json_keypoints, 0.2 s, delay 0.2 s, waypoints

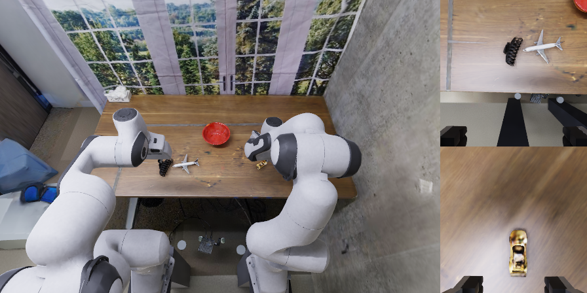R 487 -272 95, 0 0 -100, -80 -60 0, 50. L 332 246 321, 1 1 -100, 0 -100 -1, 78. Camera -132 -32 1125, 55 -1 -83, -1 -100 1
{"right": {"points": [486.9, -272.2, 215.0, 515.5, -251.4, 95.1, 459.1, -293.2, 95.0]}, "left": {"points": [330.9, 245.1, 441.5, 332.0, 196.8, 321.2, 331.6, 294.8, 321.8]}}

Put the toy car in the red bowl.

{"right": {"points": [484.7, -278.1, 185.0, 514.5, -256.6, 65.0, 455.5, -300.4, 65.0]}}
